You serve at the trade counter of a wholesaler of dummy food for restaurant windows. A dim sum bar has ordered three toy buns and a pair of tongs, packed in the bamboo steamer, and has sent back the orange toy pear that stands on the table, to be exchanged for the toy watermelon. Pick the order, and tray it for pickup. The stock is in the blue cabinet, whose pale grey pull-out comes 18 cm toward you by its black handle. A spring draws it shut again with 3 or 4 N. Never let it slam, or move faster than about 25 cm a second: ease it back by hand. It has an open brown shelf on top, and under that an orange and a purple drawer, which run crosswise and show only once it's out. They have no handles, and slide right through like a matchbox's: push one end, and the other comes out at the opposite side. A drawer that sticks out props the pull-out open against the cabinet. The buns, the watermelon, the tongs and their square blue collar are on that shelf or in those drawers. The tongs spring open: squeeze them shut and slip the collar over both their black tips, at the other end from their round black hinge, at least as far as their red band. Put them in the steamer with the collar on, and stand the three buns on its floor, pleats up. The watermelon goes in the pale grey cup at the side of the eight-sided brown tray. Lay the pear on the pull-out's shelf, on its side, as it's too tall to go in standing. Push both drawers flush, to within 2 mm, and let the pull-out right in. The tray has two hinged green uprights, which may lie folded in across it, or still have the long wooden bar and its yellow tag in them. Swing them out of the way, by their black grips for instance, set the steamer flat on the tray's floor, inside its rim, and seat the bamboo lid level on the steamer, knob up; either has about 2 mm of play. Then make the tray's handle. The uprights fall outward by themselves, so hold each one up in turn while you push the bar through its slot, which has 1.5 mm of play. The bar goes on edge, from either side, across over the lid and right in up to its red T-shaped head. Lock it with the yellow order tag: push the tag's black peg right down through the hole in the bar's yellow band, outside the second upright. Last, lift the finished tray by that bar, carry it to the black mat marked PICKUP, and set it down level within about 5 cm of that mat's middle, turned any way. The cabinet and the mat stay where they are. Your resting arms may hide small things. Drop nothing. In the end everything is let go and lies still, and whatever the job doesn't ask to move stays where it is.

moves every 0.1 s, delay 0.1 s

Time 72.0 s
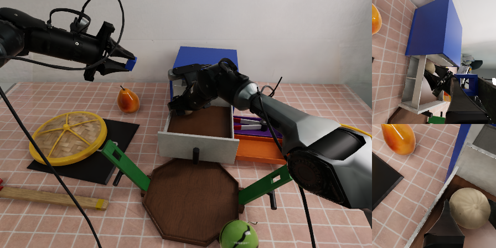C542 R503606387473579555590501543051 L468565381573550547553416506028

R500501502501500500492
R500501502501500500492
R500501501500500500492
R500501501500500500492
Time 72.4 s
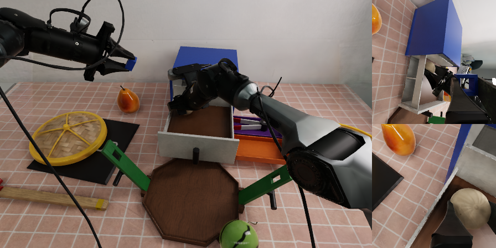C542 R503606387473578556590501543043 L468565381573549547553416506028

R500501501500500500492
R500501501500500500495
R500500501500500500495
R500488500500500500506
